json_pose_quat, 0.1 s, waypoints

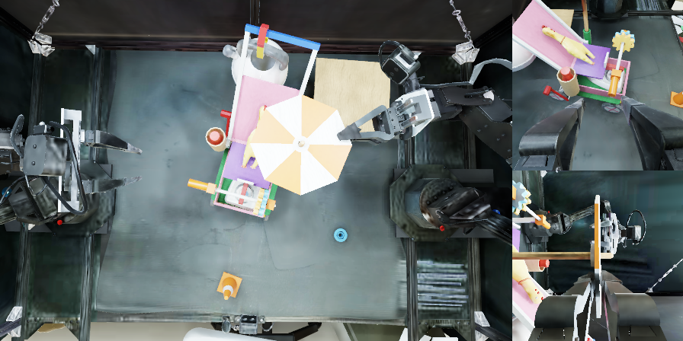R 111 -142 363, -22 97 -4, 1 4 100, 4. L 60 199 334, 1 -87 -50, -100 -1 0, 36. Camera 11 3 855, 8 -1 -100, 1 -100 2
{"right": {"position": [0.111, -0.142, 0.363], "rotation": [0.085, 0.071, -0.717, -0.688], "gripper": 0.004}, "left": {"position": [0.060, 0.199, 0.334], "rotation": [0.354, 0.616, -0.607, 0.356], "gripper": 0.036}}

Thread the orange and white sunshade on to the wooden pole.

{"right": {"rotation": [0.083, 0.073, -0.715, -0.691], "gripper": 0.000}, "left": {"position": [0.060, 0.200, 0.333], "rotation": [0.351, 0.617, -0.606, 0.358]}}
